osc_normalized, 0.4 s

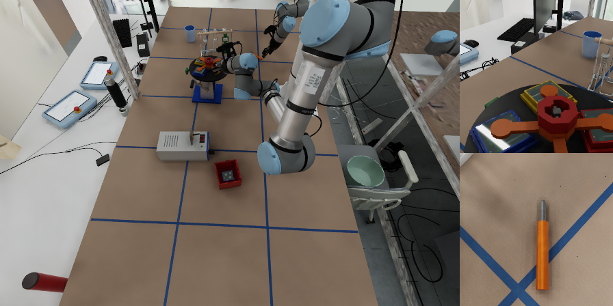R 149 -388 62, 29 -32 -90, -74 -67 0, 61. L 468 47 265, 51 -64 -57, -79 -61 -1, 0. Camera 377 1107 1048, 1 -55 -83, -100 -3 1

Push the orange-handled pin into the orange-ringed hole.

[0.072, -0.076, -0.065, -0.005, 0.000, -0.014, 0.18, 0.000, 0.000, 0.000, 0.000, 0.000, 0.000, 1.00]
